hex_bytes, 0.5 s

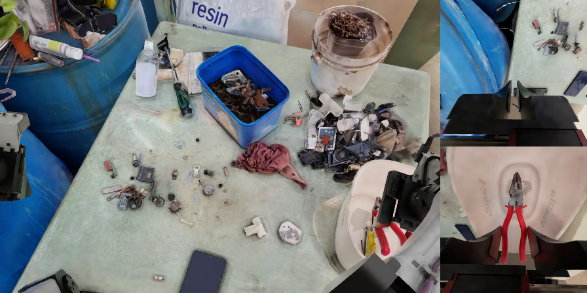R 338 665 194, 0 97 25, 94 9 -33, 60. L -389 634 259, 5 91 41, 99 0 -11, 13. Camera 815, 0 87 49, 100 0 0

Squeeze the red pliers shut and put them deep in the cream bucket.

7B07FE9868558E47BEC7B800800800800800800D9F
